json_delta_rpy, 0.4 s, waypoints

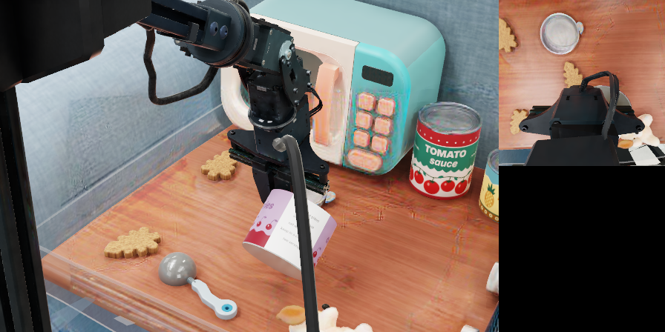R 308 41 73, 20 1 -98, 3 -100 0, 6. Camera -163 -275 495, 66 49 -57, 60 -80 0

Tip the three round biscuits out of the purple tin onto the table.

{"arm": {"position": {"x": 8.0, "y": -20.9, "z": -13.7}, "rotation": {"roll": -0.9, "pitch": 12.1, "yaw": -13.1}, "grip": 0.00}}
